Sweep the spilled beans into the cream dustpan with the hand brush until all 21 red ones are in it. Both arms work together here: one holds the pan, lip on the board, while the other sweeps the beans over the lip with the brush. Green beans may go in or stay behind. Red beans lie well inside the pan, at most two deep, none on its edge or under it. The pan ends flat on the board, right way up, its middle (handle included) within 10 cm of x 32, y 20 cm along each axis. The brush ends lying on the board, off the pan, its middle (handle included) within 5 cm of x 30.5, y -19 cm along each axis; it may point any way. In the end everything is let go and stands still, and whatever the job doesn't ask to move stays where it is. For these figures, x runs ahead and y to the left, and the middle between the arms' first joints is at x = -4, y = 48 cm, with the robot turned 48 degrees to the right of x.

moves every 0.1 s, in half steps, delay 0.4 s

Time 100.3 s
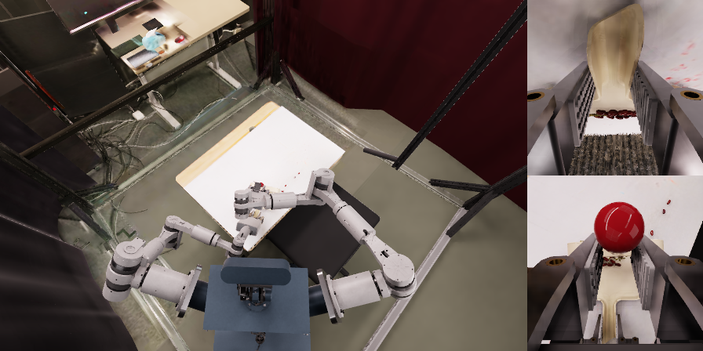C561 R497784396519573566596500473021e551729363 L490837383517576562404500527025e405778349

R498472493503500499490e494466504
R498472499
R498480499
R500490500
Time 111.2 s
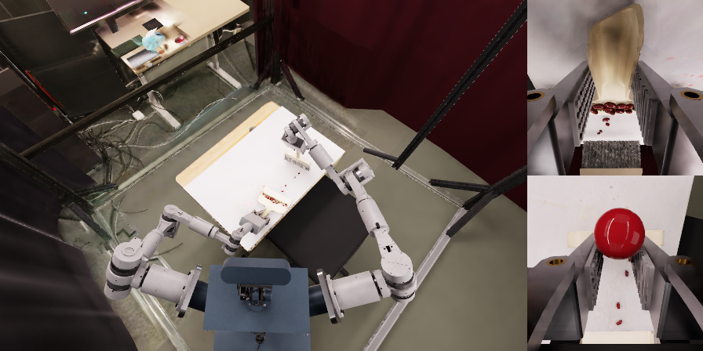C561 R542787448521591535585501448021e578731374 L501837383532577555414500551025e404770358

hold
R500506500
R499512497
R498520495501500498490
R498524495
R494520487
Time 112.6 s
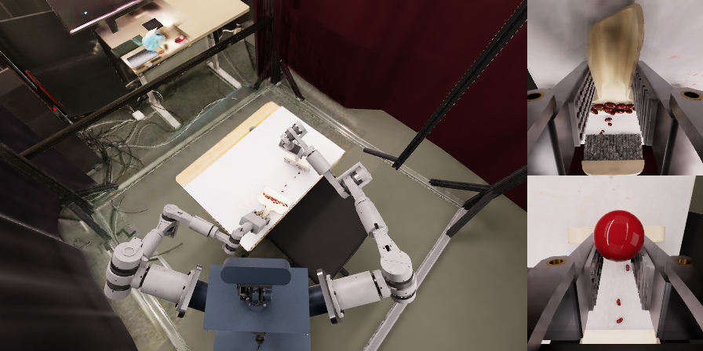C561 R539792443522590537585501448021e578736372 L501837383533577554415500552025e404770358

R483502477
R484502475
R486500475
R485500477
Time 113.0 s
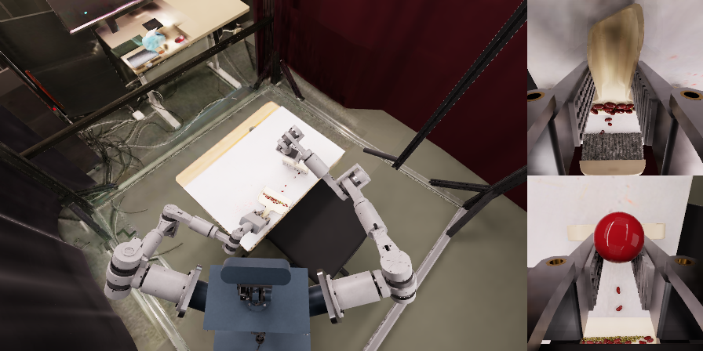C561 R536792438522591537585501448021e577738371 L501837383533577554415500552025e404770358

R483500477
R484502475
R485502477
R485502477
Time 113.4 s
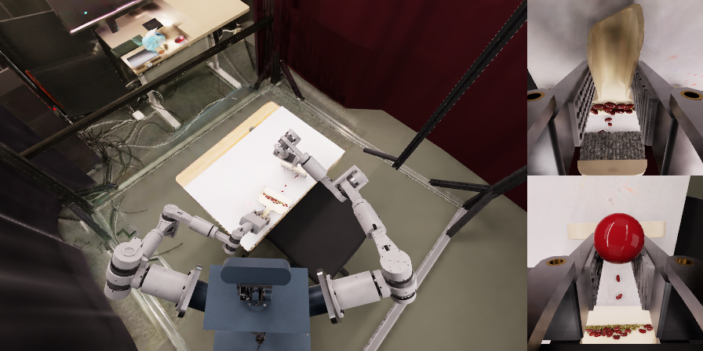C561 R533792433522591536585501447021e575739370 L501837383533577554415500552025e404770358

R484500475
R484500475
R485500477
R485502477
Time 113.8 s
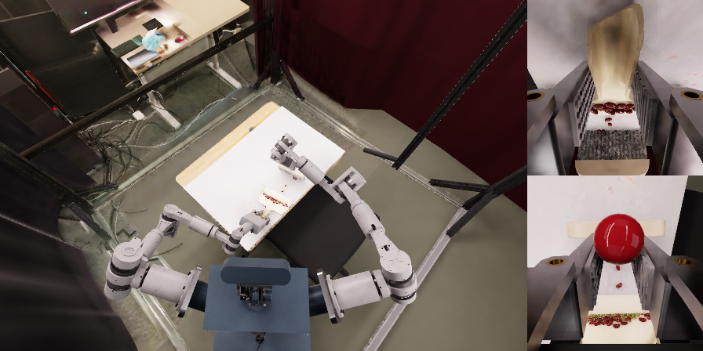C561 R530792428522591536585500447021e574741369 L501837383533577554415500552025e404770358

R483502477
R483500477e496494500
R484500475e497492503
R487500478
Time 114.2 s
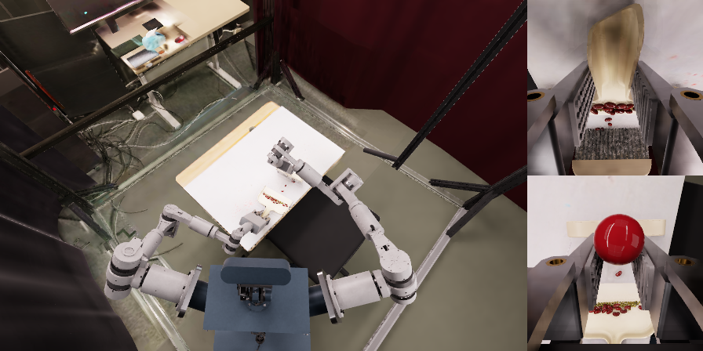C561 R527792423522591536585500447021e572742368 L501837383533577554415500552025e404770358

R487500478
R484500475
R483500477
R483500477
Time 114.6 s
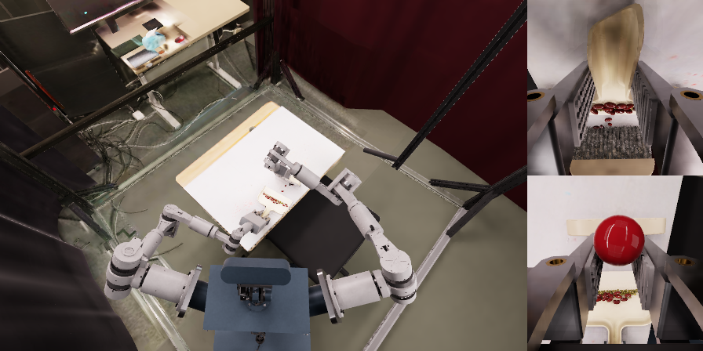C561 R524793418522591536585501447021e571742368 L501837383533577554415500552025e404770358

R485500477
R485500477e495490502
R486500475e495488502
R487500478
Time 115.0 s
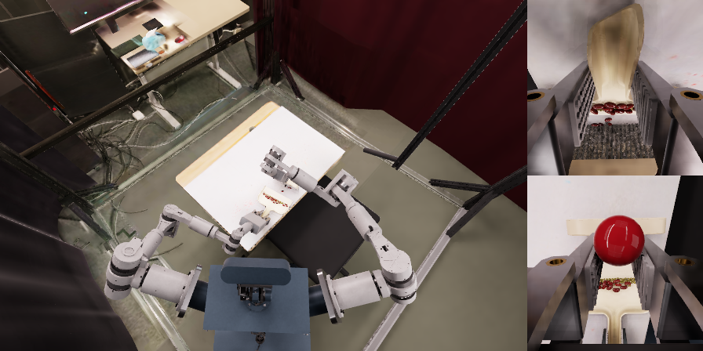C561 R520792413522591536585500448021e568742367 L501837383533577554415500552025e404770358

R485500477
R486498480
R487496482497500501490
R489496483495500502490e500486506
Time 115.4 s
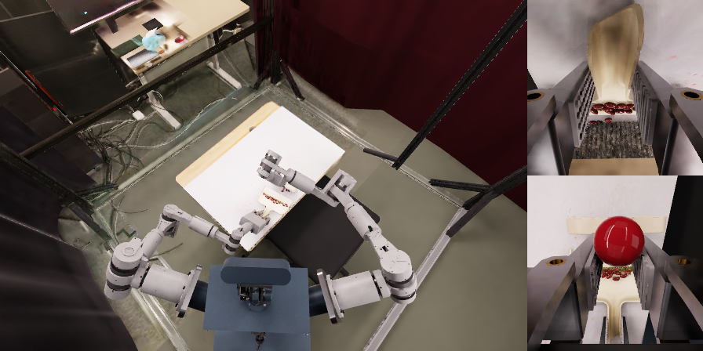C561 R517793408522591536585501447021e567742366 L501837383533577554415500552025e404770358

R489496483494498504490e503484508
R492494486
R490496486497500503490
R487498482
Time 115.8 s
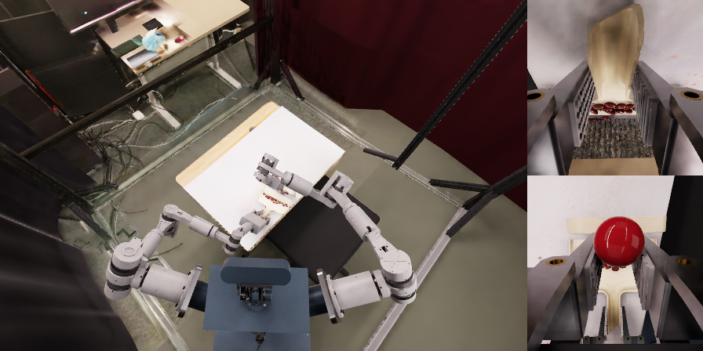C561 R515793404521591534585500447021e565742365 L501837383533577554415500552025e404770358

R486500480
R485500477497500501490e493488502
R485500477e494484504
R488498481
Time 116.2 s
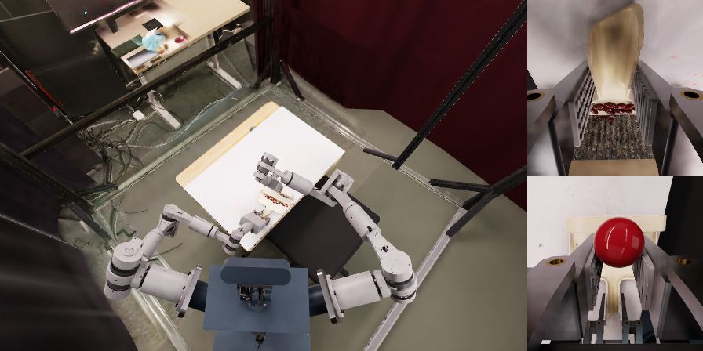C561 R513792401519593532585500447020e565740366 L501837383533577554415500552025e404770358

R488498481
R492490486
R496482494
R496478499e498474510
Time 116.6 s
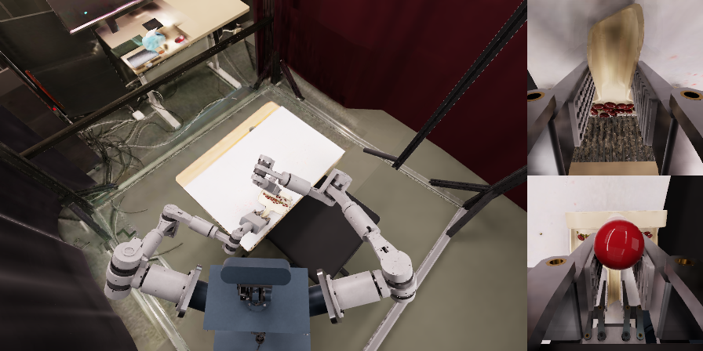C561 R510792396519593531585501447021e563739366 L501837383533578554415500552025e404770358

R497476497e498470510
R496476494503500497490
R492478488
R490478486503498497490
